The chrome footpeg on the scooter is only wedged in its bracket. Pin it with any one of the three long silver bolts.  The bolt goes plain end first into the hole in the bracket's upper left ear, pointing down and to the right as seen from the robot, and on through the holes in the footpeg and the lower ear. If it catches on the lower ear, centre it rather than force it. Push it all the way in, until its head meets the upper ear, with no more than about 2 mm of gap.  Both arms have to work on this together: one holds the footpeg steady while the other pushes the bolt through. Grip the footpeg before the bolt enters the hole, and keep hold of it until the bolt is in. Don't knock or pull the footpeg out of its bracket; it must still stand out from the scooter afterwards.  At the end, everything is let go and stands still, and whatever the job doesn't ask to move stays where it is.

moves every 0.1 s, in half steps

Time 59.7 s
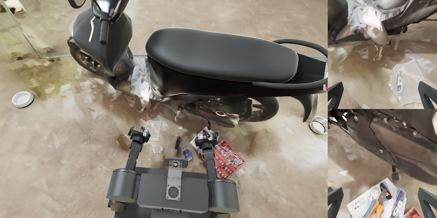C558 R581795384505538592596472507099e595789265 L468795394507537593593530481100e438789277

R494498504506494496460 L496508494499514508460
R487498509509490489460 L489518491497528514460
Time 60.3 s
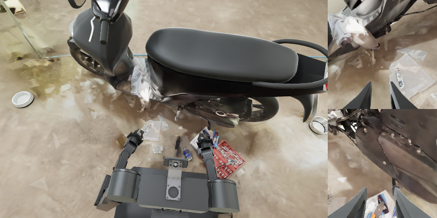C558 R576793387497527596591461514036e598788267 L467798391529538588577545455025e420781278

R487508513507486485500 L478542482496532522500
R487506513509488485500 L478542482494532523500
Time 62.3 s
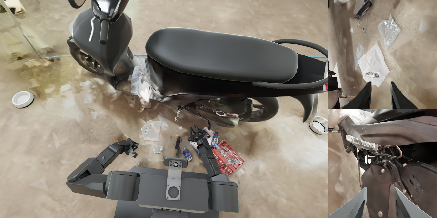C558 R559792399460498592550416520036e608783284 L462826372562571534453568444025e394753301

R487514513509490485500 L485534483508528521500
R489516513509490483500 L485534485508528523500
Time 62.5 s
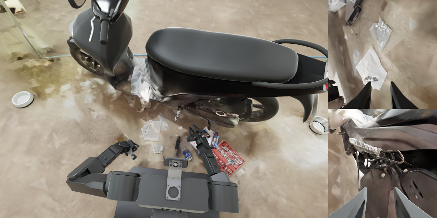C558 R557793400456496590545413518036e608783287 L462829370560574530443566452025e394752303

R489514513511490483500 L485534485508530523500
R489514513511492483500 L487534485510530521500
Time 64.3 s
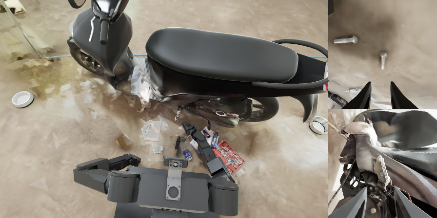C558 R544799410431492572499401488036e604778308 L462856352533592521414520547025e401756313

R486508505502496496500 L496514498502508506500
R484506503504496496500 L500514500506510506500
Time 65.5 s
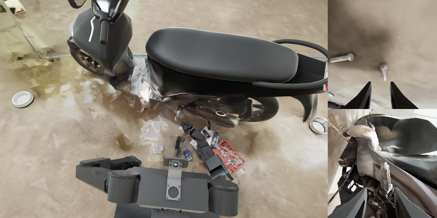C558 R541800411428493569494401484036e602777312 L462860350529593523419511558025e403757317

L496502504
hold
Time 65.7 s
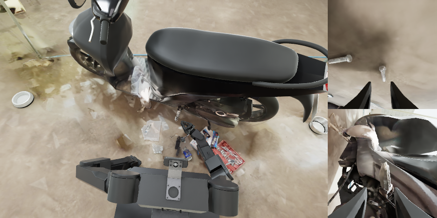C558 R541800411428493569494401484036e602777312 L462860350529593523419511558025e403757317

hold
hold
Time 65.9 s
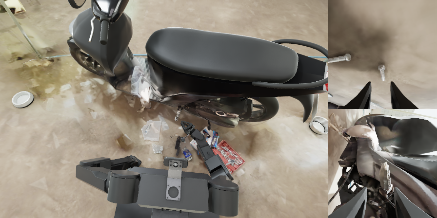C558 R541800411428493569494401484036e602777312 L462860350529593523419511558025e403757317

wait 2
R488496505 L502504500502502500500
R479494510502502500500 L502508502504502502500
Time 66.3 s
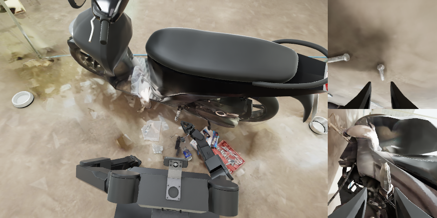C558 R540801411428493569494401484036e602777312 L462860351529593524419510558025e403757318

R471488516 L502510500
R470488520 L504510498502502502500e512498521
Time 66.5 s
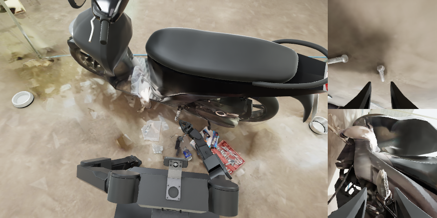C558 R536799412428492569494402483036e600777313 L463861351529592525420509559025e404757318

R480494522 L500510496e512496525
R485500519 L500508498
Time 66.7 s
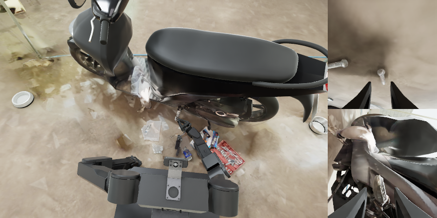C558 R534798414428492569495402482036e598777315 L463862350528593525421508560025e405757321

R489504515 L500508498
R495504510 L502506498
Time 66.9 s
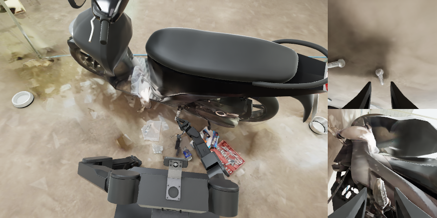C558 R533798415428492569494402483036e597777316 L463863351528592526420507560025e406757321

R495502508 L502506496
R495502510 L502506496e507496517
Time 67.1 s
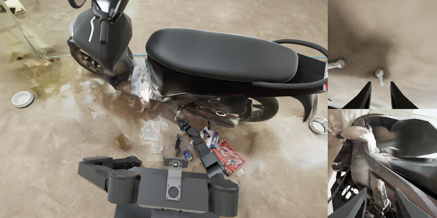C558 R533798416428492569494402483036e597777317 L463863351528592526420508560025e406757322

R491500515 L500506496e510494521
R489500515 L500506498
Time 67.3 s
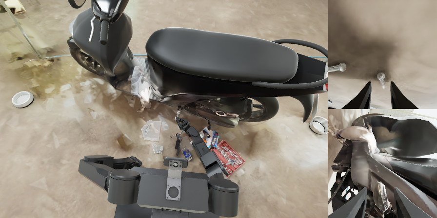C558 R532798417428492569494402483036e596777318 L463863351528593525420508560025e407756324

R493500511 L500504500
R498504506 L500504496
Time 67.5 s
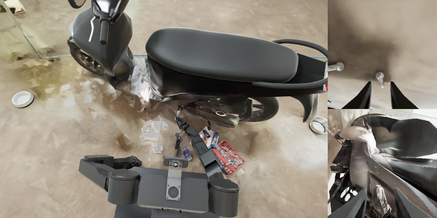C558 R531798417428492569494402483036e595776319 L463864351528592526420507560025e407756324

R502504504 L500502496
R502502504 L500502496
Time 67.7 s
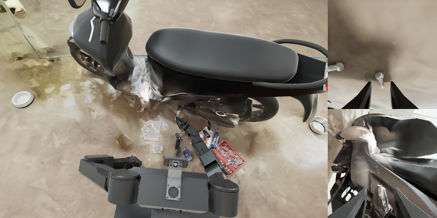C558 R531798417428492569494402483036e595776319 L463864351528593526420507560025e407757324

L500500496
hold
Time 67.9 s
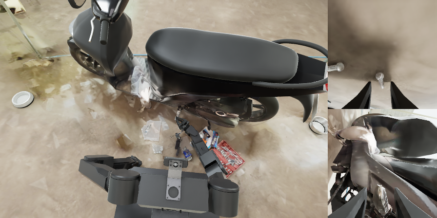C558 R531798418428492569494402483036e595776319 L463864351528593525420508560025e407757324

hold
hold
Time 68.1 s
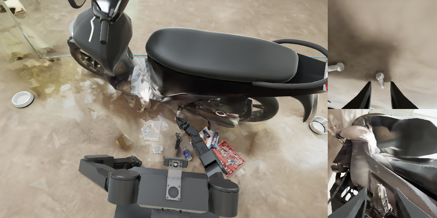C558 R531798418428493569494402483036e595776319 L463864351528593526420508560025e407757324

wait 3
L500502496
L500504494
L500506496
L500508496
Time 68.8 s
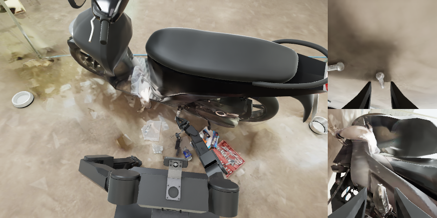C558 R531798418428493569494402483036e595776319 L463864351528592526420508560025e407757324

L498510496
L500512496e511502513
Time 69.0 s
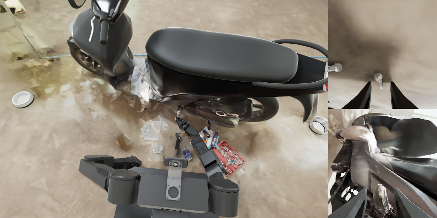C558 R531798418428493569494402483036e595776319 L463864351528592526420508559025e407757324

L500514494e513502513
L500500500500500500500
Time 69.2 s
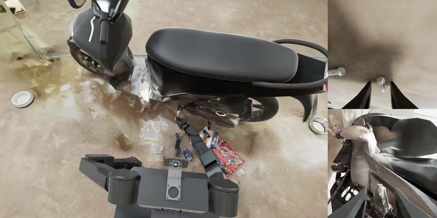C558 R531798418428493569494402483036e595776319 L463865350529592526420509559025e408756325

L500500500500500500500
L500498500
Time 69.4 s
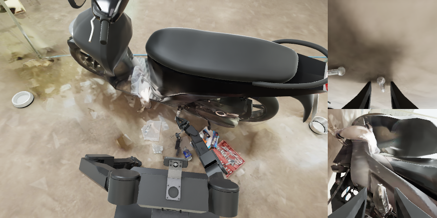C558 R531798418428493569494402483036e595776319 L463865350529592526420509559025e408756325

hold
R500500500500500500473 L500500498500502500474
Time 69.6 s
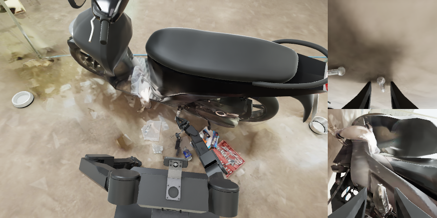C558 R531798418428493569494402483030e595776319 L463865350529592526420509559019e408756325

R500500500500500500473 L502500498500502500474
R500500500500500500485 L500500500500500500487
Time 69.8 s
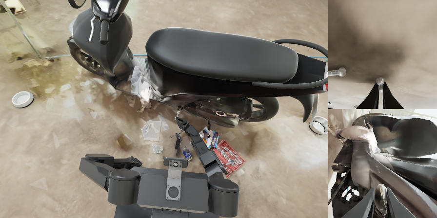C558 R531798418428493569494402484016e595776319 L463865350529592525420509559005e408756325

R500498500500500500494 L500498500500500500495
R500498500500500500494 L500500500500500500495
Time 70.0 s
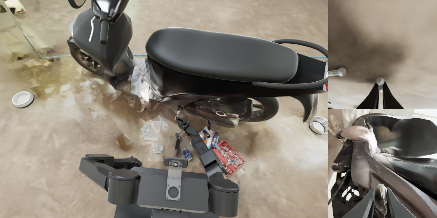C558 R531798418428493569494402484016e595776319 L463865350529592525420509559005e408756325

R500498500500500500494 L502500500500500500495
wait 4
L494460523502488500495
L487422543500476500495
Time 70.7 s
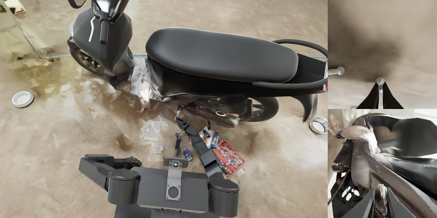C558 R531798418428493569494402484016e595776319 L460862350525594525417507555005e406755325

L491402563502466496495
L500402580507462493495
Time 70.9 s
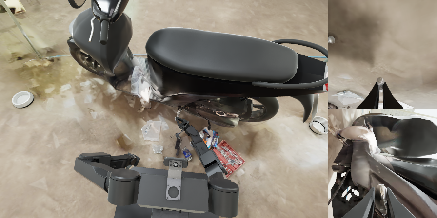C558 R531798418428493569494402484016e595776319 L457854357520594529410506542005e403750325

L512418571505464492495
L513428561504466494495
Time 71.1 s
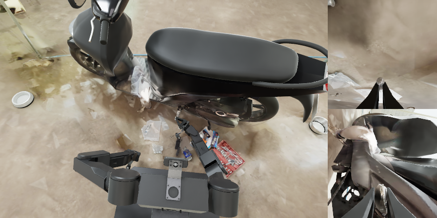C558 R531798418428493569494402484016e595776319 L458847363517593532405507530005e401748325

L501434568504464496495
L502436570504462496495
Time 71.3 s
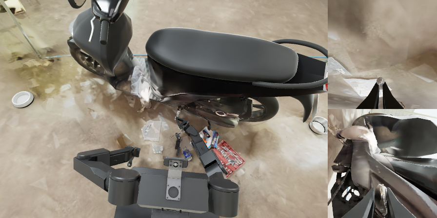C558 R531798418428493569494402484016e595776319 L456842369512593534402506517005e401747325

L502440572504462496495
L512444569504464494495
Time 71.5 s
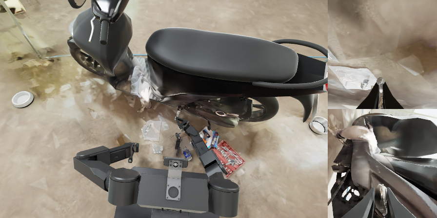C558 R531798418428493569494402484016e595776319 L453837375506593536400505502005e401747326

L522462546506482494495
L524480520504498494495
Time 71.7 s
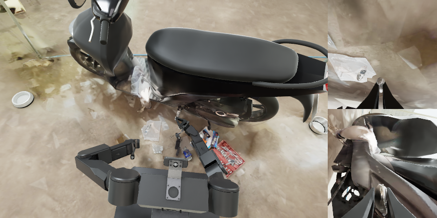C558 R531798418428493569494402484016e595776319 L455834379505593537400507496005e402747327

L514494501
L510496501
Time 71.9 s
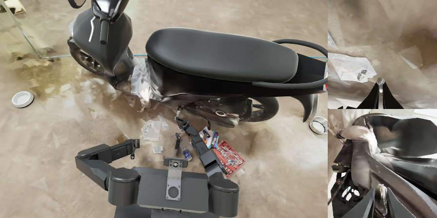C558 R531798418428493569494402484016e595776319 L455834379505593537400507497005e402747327

L510496501
L510496501
L508496501
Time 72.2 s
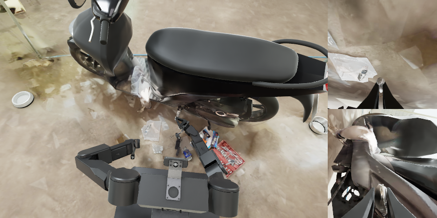C558 R531798418428493569494402484016e595776319 L455834379506593537400507497005e402747327

L508496501
L506498502
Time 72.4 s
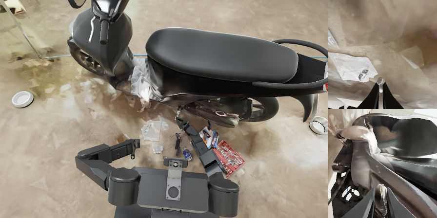C558 R531798418428493569494402484016e595776319 L456834379506593537400508497005e402747327

L504498502
hold
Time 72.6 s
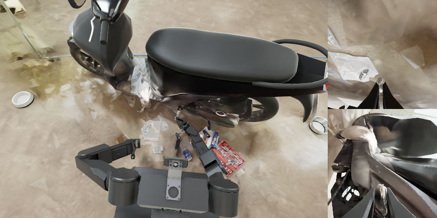C558 R531798418428493569494402484016e595776319 L456834379506593537400508497005e402747327

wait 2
L504492494505502484495
L505484490507506467495
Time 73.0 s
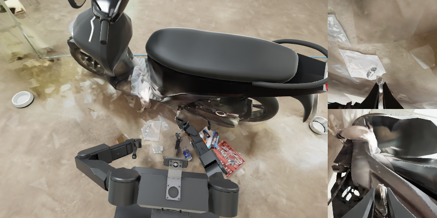C558 R531798418428493569494402484016e595776319 L461832380518590539402519501005e401746326

L480480481505504465495
L464488477504500470495
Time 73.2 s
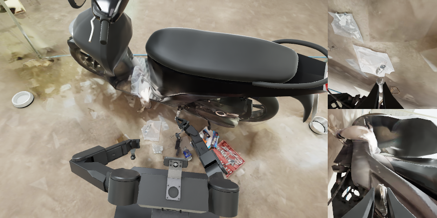C558 R531798418428493569494402484016e595776319 L461829378532586540406533505005e396744321

L475488486503498468495
L481490489499498466495
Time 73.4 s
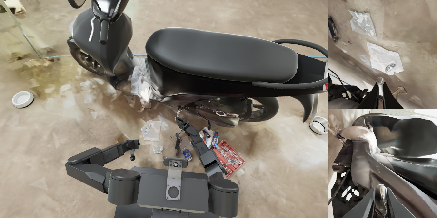C558 R531798418428493569494402484016e595776319 L464826376546579540412547507005e394742318

L471494494497496468495
L466496497496492470495
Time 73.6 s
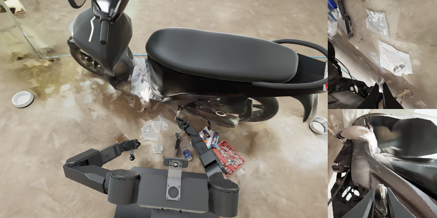C558 R531798418428493569494402484016e595776319 L465823375557572540420560507005e392742315

L468498499492492471495
L474498498492492471495
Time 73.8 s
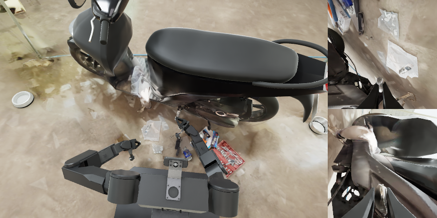C558 R531798418428493569494402484016e595776319 L466821375567564539430571505005e391742313

L474498504490490471495
L478500502486492471495
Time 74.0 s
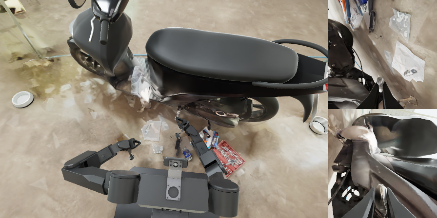C558 R531798418428493569494402484016e595776319 L466818375574556537439580501005e391742312

L484500505486490471495
L493498509483490469495
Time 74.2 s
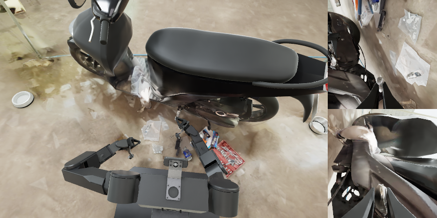C558 R531798418428493569494402484016e595776319 L467816376580548536450587495005e392743312

L502500506480492470495
L501502508480490472495
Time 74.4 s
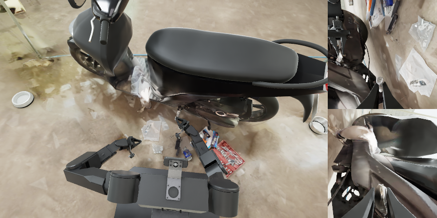C558 R531798418428493569494402484016e595776319 L469814376585540535462592488005e393746312

L501500510478490474495
L503502510476490474495
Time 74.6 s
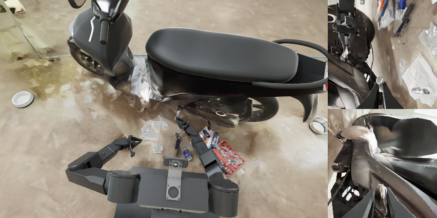C558 R531798418428493569494402484016e595776319 L471811377588532534473594480005e394747312

L505500514476490474495
L507500513474490474495
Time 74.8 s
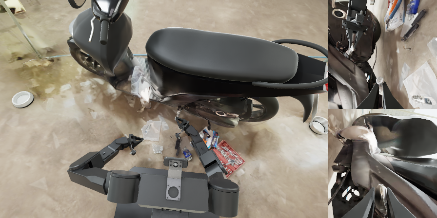C558 R531798418428493569494402484016e595776319 L473810379591525534485594471005e395749313

L509500513472490476495
L509498517470490478495
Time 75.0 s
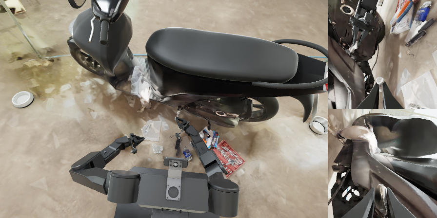C558 R531798418428493569494402484016e595776319 L475809380592520534495592460005e397751313

L512496519470490478495
L512494523472490476495
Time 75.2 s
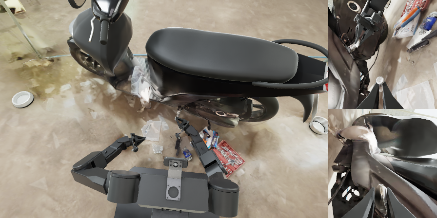C558 R531798418428493569494402484016e595776319 L477807381593515534505586450005e398752314

L514490529472492478495
L515492531470492480495
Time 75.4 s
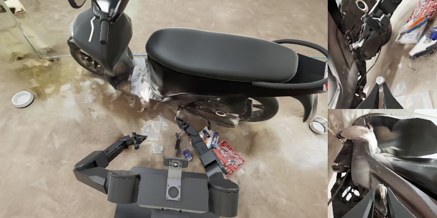C558 R531798418428493569494402484016e595776319 L480806383593510535513579441005e400754315

L515490531470490478495e517518507
L515492531470490480495e518518505
